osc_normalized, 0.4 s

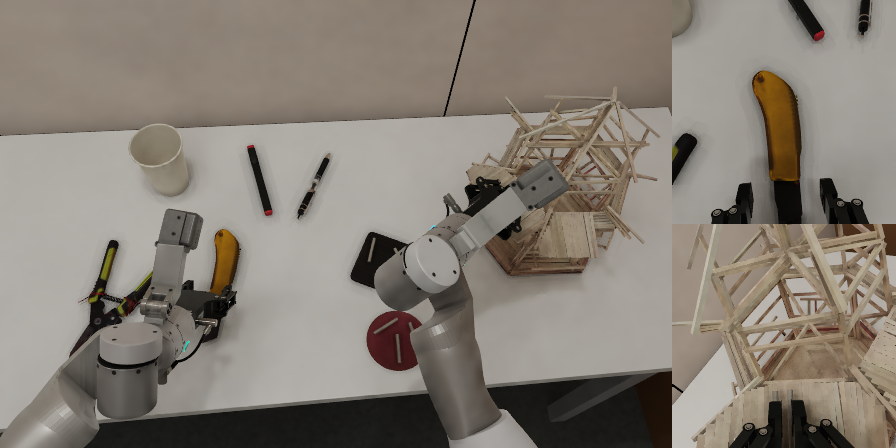R 612 -225 171, 67 -61 -43, -74 -61 -28, 7. L 503 207 72, 64 -9 -76, -13 -99 1, 51. Camera 181 21 870, 48 0 -88, 1 -100 1

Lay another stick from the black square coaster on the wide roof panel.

[-0.201, 0.276, 0.080, -0.041, 0.064, 0.227, 0.81, 0.000, 0.000, 0.000, 0.000, 0.000, 0.000, -0.44]
